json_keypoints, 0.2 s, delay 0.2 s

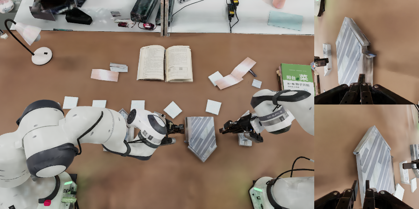R 291 -318 71, -12 67 -73, 7 74 67, 19. L 282 -103 70, 2 -67 -74, -2 74 -67, 0. Camera 1 4 1129, 38 2 -93, 3 -100 -1
{"right": {"points": [305.2, -398.4, 159.4, 289.6, -332.6, 58.4, 292.5, -303.7, 84.3]}, "left": {"points": [280.4, -23.0, 159.2, 282.1, -95.8, 63.3, 282.6, -110.7, 76.8]}}

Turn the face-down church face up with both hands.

{"right": {"points": [304.2, -396.0, 141.8, 288.4, -330.2, 40.8, 291.3, -301.3, 66.7]}, "left": {"points": [282.5, -25.3, 141.6, 284.2, -98.0, 45.6, 284.7, -112.9, 59.0]}}
